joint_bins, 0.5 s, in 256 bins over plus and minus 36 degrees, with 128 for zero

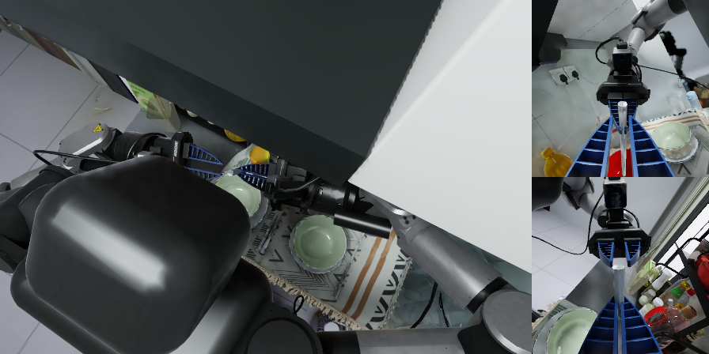R joints 96 -140 -86 -121 -3 -36 -52, 251 19 307, -19 94 -28, 85 30 43, 3. L joints 22 49 -3 -134 -37 -48 35, 225 63 334, 25 -95 18, -85 -30 -43, 19. Camera 89 -132 963, 26 15 -96, 50 -87 0

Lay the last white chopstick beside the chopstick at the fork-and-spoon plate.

128 128 128 128 128 128 128 0 159 140 146 207 200 141 157 51
